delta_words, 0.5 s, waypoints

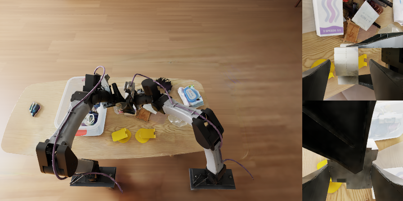R -146 777 452, -96 28 2, 6 13 99, 61. L -169 756 465, 47 71 52, 84 -55 0, 64. Camera 961, 0 85 53, 100 0 0

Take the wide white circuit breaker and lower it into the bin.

R right 0 close 41 L down 8 away 2 tipnear 1 ccw 1 close 62
